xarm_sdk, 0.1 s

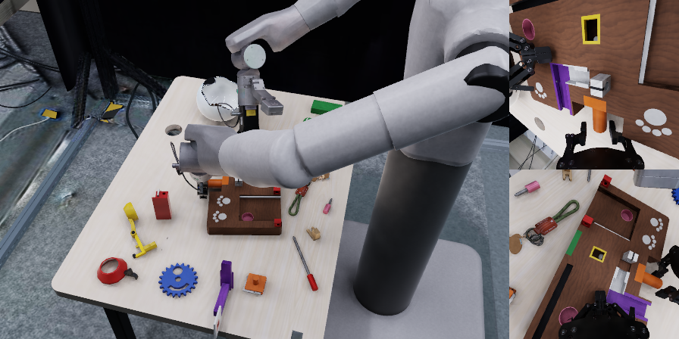R 405 -61 42, -16 56 -82, 78 57 24, 0. L 500 35 26, 18 -50 -85, -20 83 -52, 37. Camera 167 853 984, 17 -67 -72, -97 -24 0
right.set_servo_cartesian([405.2, -60.7, 42.3, 163.5, -31.8, 135.1])
right.set_gripper_position(0)
left.set_servo_cartesian([499.6, 35.1, 26.0, -148.3, 2.8, -164.8])
left.set_gripper_position(450)

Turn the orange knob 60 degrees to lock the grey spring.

right.set_servo_cartesian([403.5, -62.2, 40.1, 164.0, -31.8, 134.7])
right.set_gripper_position(6)
left.set_servo_cartesian([502.4, 36.7, 26.8, -155.8, 3.5, -165.0])
left.set_gripper_position(508)
